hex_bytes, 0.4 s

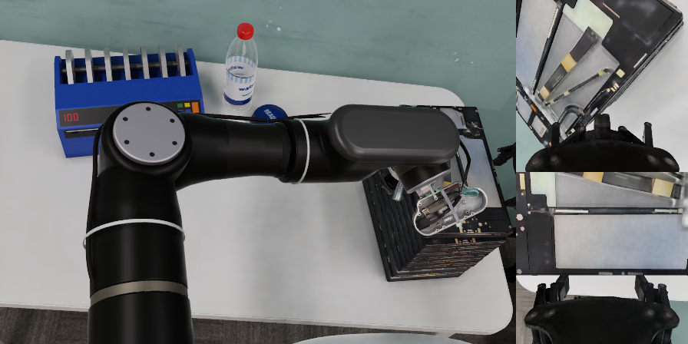R 520 710 460, -18 98 8, -8 -9 99, 70. L 346 714 466, 36 83 42, -65 54 -53, 0. Camera 932, 11 84 53, 99 -13 0

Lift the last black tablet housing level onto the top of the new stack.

7F67F97FE7FE80F7F500080780180280E8007EFFFF
